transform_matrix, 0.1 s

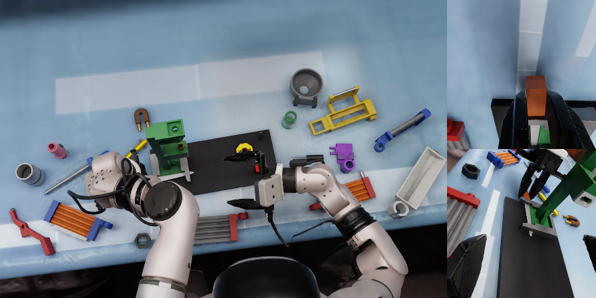R 264 5 92, 14 95 -28, 88 1 47, 83. L 294 188 18, 3 -22 -97, 99 15 -1, 16. Camera 86 37 952, 28 -3 -96, -10 -100 0
right matrix: -0.449 0.883 0.138 0.264 0.311 0.009 0.950 0.005 0.838 0.470 -0.278 0.092; gripper: 0.083
left matrix: -0.146 0.989 0.027 0.294 0.963 0.149 -0.224 0.188 -0.225 -0.006 -0.974 0.018; gripper: 0.016

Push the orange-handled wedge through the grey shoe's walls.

right matrix: -0.449 0.883 0.139 0.264 0.311 0.009 0.950 0.005 0.838 0.470 -0.279 0.092; gripper: 0.084
left matrix: -0.137 0.990 0.040 0.296 0.961 0.142 -0.235 0.185 -0.239 0.007 -0.971 0.019; gripper: 0.031
